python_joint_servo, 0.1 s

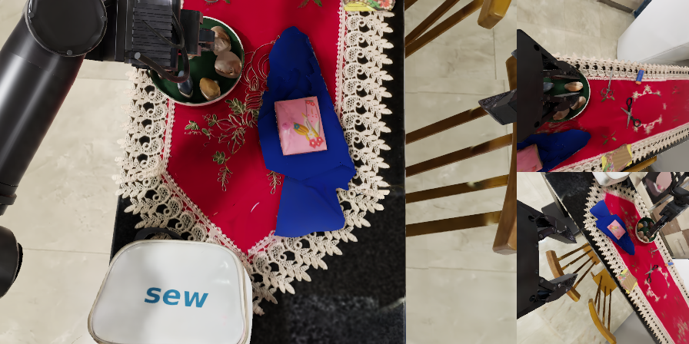R joints -109 -62 94 -106 -64 71 37, 492 -259 152, 20 27 -94, 82 -58 0, 75. L joints -63 25 -45 -68 107 65 64, 615 149 26, 42 -3 -91, -7 -100 0, 37. Camera 158 17 846, 30 3 -95, 3 -100 -2
right.servo_j([-1.900, -1.082, 1.647, -1.844, -1.118, 1.238, 0.649])
right.gripper.move(0.075)
left.servo_j([-1.105, 0.431, -0.794, -1.192, 1.865, 1.129, 1.119])
left.gripper.move(0.037)

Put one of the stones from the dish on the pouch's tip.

left.servo_j([-1.101, 0.426, -0.795, -1.191, 1.864, 1.117, 1.125])
left.gripper.move(0.029)
